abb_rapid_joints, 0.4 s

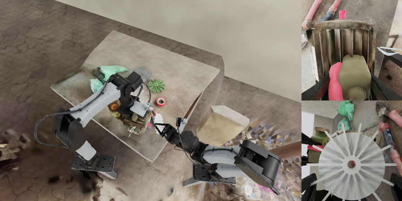R joints 61 75 10 49 5 77, 179 -19 106, 55 79 -28, 6 -37 -93, 95. L joints -33 92 82 -78 12 77, 222 123 159, -9 -19 -98, -94 35 2, 46. Camera -136 15 966, 48 3 -88, 9 -100 1
T_ROB_R: MoveAbsJ [61.1,74.7,9.8,48.8,5.4,76.7], vmax, fine, tool0;
T_ROB_R: g_MoveTo 95.2;
T_ROB_L: MoveAbsJ [-32.9,92.0,82.1,-78.5,11.9,76.8], vmax, fine, tool0;
T_ROB_L: g_MoveTo 45.6;

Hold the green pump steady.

T_ROB_R: MoveAbsJ [75.7,89.9,8.2,65.9,32.0,102.5], vmax, fine, tool0;
T_ROB_R: g_MoveTo 88.5;
T_ROB_L: g_MoveTo 39.3;
